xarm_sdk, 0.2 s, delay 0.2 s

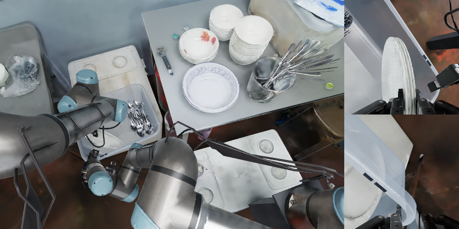R 474 300 -273, 57 32 -75, -73 62 -29, 25. L 563 221 -213, -34 25 -91, -74 52 42, 18. Camera 148 -4 756, 37 -13 -92, -32 -95 0
right.set_servo_cartesian([474.5, 299.9, -273.3, -158.9, 36.2, -117.5])
right.set_gripper_position(246)
left.set_servo_cartesian([562.9, 220.7, -213.0, 154.9, 0.2, -125.2])
left.set_gripper_position(174)

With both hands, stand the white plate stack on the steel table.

right.set_servo_cartesian([474.5, 300.1, -273.1, -159.0, 36.2, -117.5])
right.set_gripper_position(5)
left.set_servo_cartesian([573.4, 220.0, -167.2, 158.6, -2.4, -131.7])
left.set_gripper_position(2)
